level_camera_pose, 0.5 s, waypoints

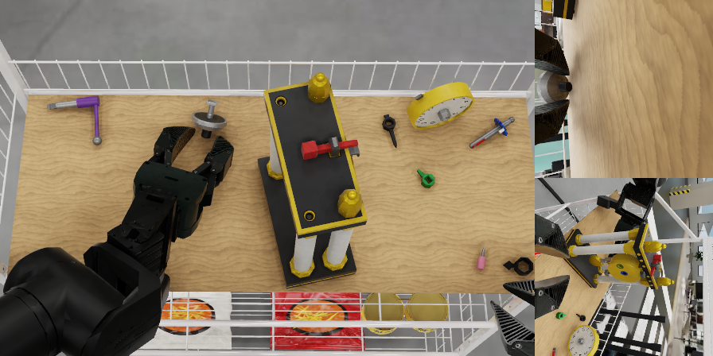R 242 839 185, -71 35 61, 65 -1 76, 20. L -81 995 432, 24 54 81, -96 -2 29, 29. Camera 1025, 0 94 35, 100 0 0
R560710296429535561565499576020 L480749358524554581404498529029

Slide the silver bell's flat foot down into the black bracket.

L480749358524554581404499529004
